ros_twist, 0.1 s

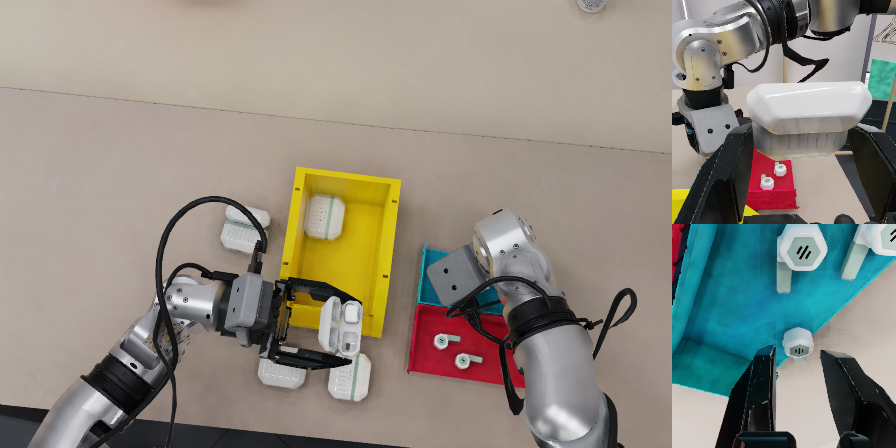R 379 -150 24, 16 -25 -96, 85 52 0, 24. L 253 28 158, -3 -99 12, -100 3 1, 53. Camera 107 15 1005, 29 4 -96, 15 -99 0

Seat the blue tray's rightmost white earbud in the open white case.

right_twist: {linear: {x: 0.002, y: -0.005, z: -0.002}, angular: {x: 0.00, y: 0.00, z: 0.00}}
right_gripper: {position: 0.024}
left_twist: {linear: {x: 0.000, y: 0.000, z: 0.000}, angular: {x: 0.00, y: 0.00, z: 0.00}}
left_gripper: {position: 0.046}
